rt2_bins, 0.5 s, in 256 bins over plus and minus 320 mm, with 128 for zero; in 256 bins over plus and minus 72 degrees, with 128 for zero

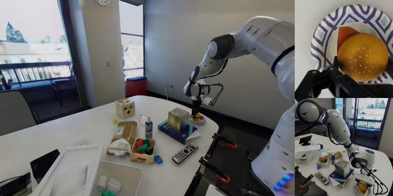R 430 -472 48, -9 0 -100, -5 100 1, 75. Camera 160 495 590, 61 -70 -37, -76 -66 0

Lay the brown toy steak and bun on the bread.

0 128 128 124 128 128 128 74
